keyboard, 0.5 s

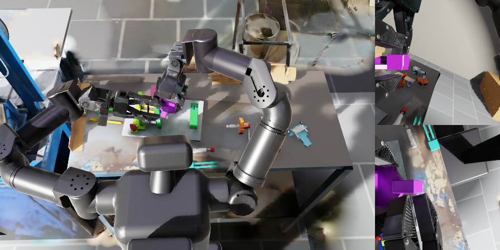R -79 1010 690, -20 97 -16, -95 -15 28, 63. L -108 981 660, 96 26 -5, -26 88 -40, 43. Camera 1276, 0 85 52, 100 0 0

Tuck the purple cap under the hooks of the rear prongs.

R> x15 L> d14 f4
